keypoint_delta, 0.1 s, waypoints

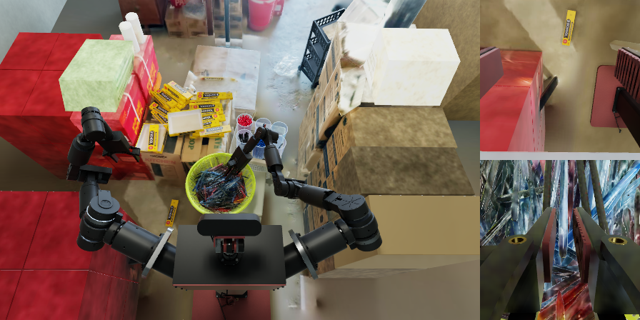R -44 1389 639, -47 84 -27, -49 1 87, 14. L -483 1086 574, -1 100 4, 100 1 3, 86. Camera 1442, 2 88 47, 100 -2 0

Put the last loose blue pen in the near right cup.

R499500499499500506503500498 L500500500500500500500500500
